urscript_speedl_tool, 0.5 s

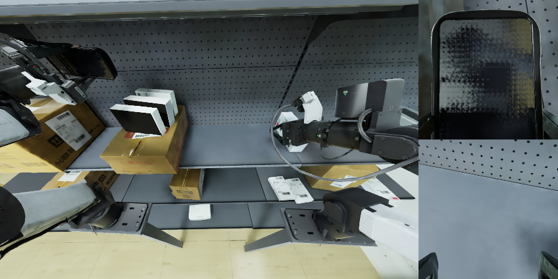R 247 262 314, -28 54 80, 95 2 31, 75. L -335 65 349, 53 -13 84, -10 97 21, 71. Camera 417, -1 70 71, 100 2 0

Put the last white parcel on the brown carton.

speedl(in_tool([-0.033, 0.127, -0.026, -0.30, -0.04, 0.19]), a=5) # right
rq_move(58) # right
speedl(in_tool([0.000, 0.000, 0.000, 0.00, 0.00, 0.00]), a=5) # left
rq_move(126) # left
